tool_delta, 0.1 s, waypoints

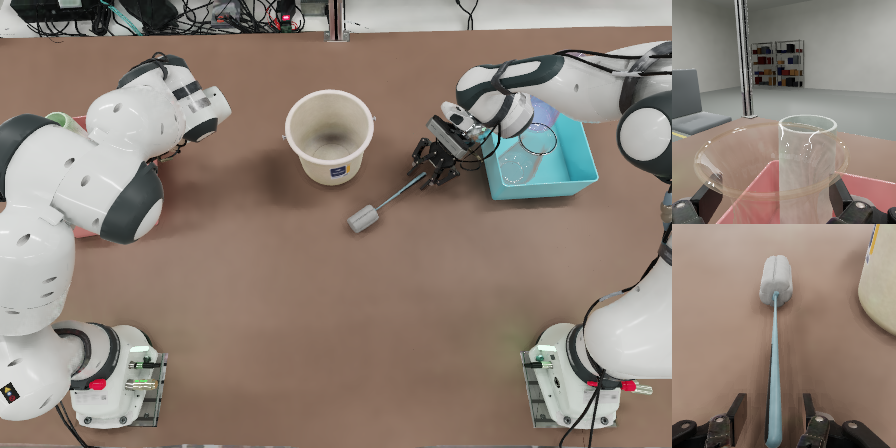R 198 1034 519, -60 68 -42, -57 0 82, 48. L -591 877 461, -86 13 -49, -50 0 87, 86. Camera 1057, -2 94 35, 100 2 0

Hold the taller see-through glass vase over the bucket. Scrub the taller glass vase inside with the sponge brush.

R500500500500501500499 L501502497499499501499
